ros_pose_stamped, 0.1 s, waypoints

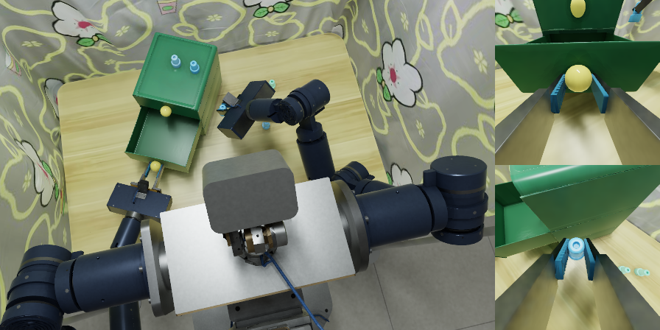R 409 -4 198, 46 45 -76, 70 -72 -1, 18. L 303 229 114, 86 -42 -29, -44 -90 -1, 31. Camera -36 22 1227, 25 -5 -97, -21 -98 0
right_pose: {position: {x: 0.4094, y: -0.0038, z: 0.1978}, orientation: {x: -0.871, y: -0.352, z: -0.316, w: 0.133}}
right_gripper: {position: 0.0182}
left_pose: {position: {x: 0.3026, y: 0.2286, z: 0.1144}, orientation: {x: 0.781, y: -0.185, z: 0.582, w: 0.129}}
left_gripper: {position: 0.0310}

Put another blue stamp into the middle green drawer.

right_pose: {position: {x: 0.3812, y: 0.0433, z: 0.2552}, orientation: {x: -0.875, y: -0.343, z: -0.318, w: 0.126}}
right_gripper: {position: 0.0000}
left_pose: {position: {x: 0.3023, y: 0.2293, z: 0.1138}, orientation: {x: 0.782, y: -0.184, z: 0.581, w: 0.129}}
left_gripper: {position: 0.0000}
